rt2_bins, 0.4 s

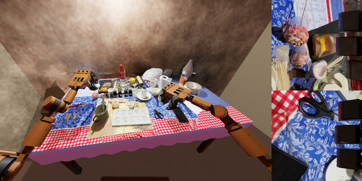R 593 -237 136, -13 -3 -99, -97 20 12, 42, tips -133 -54 130, -144 -102 127, -120 -130 127, -97 -155 115. L 773 359 194, 24 -20 -95, 79 60 7, 46, tips -132 58 131, -151 121 124, -115 138 127, -90 162 116. Base. Camera 82 -1 637, 82 0 -57, 0 -100 1

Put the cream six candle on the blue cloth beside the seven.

0 128 128 128 128 128 128 163 128 128 128 128 128 128 128 128 128 128 128 128 58 175 47 192 157 81 160 128 128 128 128 128 128 128 128 128 128 128 128 128 128 128
